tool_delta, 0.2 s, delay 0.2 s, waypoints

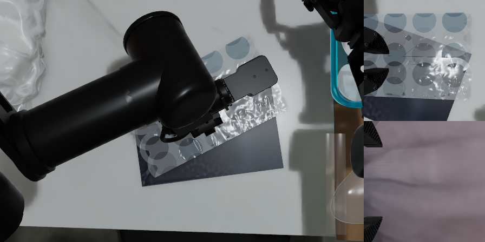R 217 655 284, -15 28 95, 99 3 15, 105. L -9 792 23, 3 100 0, 47 -1 -88, 23. Camera 856, -6 100 0, 100 6 0

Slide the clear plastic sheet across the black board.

L506497516502498501498
